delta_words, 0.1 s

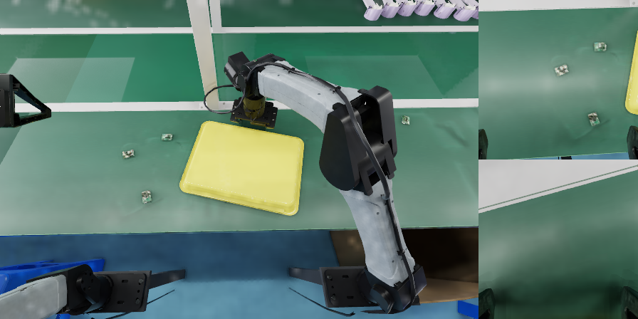R 51 535 404, 7 97 24, 98 -1 -22, 86. L -356 250 208, 2 88 47, 100 -2 -1, 98. Camera 552, 1 89 45, 100 -1 0

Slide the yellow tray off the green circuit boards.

R up 1 near 1 tipaway 0 close 1
